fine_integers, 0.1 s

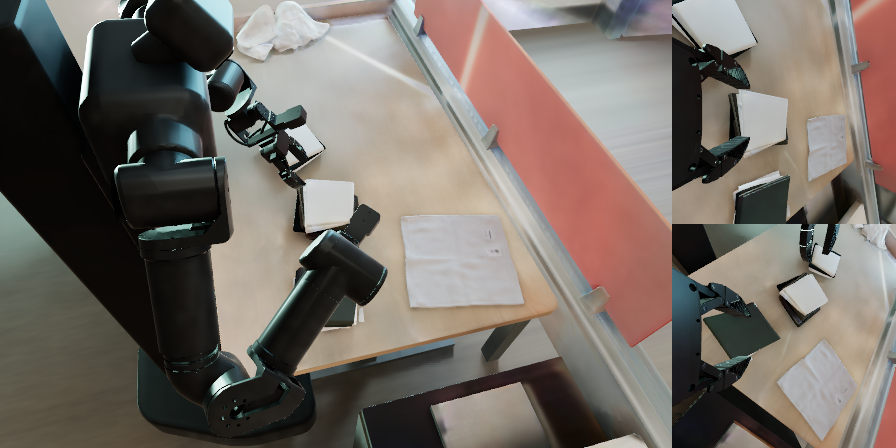R 271 -146 193, 21 37 -91, 65 -74 -15, 73. L 250 208 160, 52 -14 -84, -27 -96 -1, 88. Camera 116 -663 1122, 15 57 -81, 97 -25 0
27119,-14602,19299,-26511,-9550,-4709,7344,25028,20797,16034,29227,-4024,8543,8785

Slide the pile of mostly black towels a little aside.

28849,-14424,19863,-25870,-11800,-1443,6255,20241,20686,15618,29810,-4480,6326,8097
